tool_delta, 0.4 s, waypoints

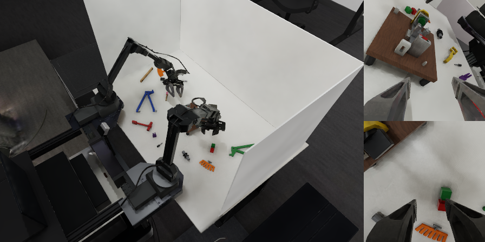R 146 1132 729, -3 100 7, 99 4 -12, 37. L -31 1136 1008, 28 32 -91, -72 -56 -42, 55. Camera 1231, 0 81 58, 100 0 0

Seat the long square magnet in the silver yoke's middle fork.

R443532530495492519501 L500500500500500500501
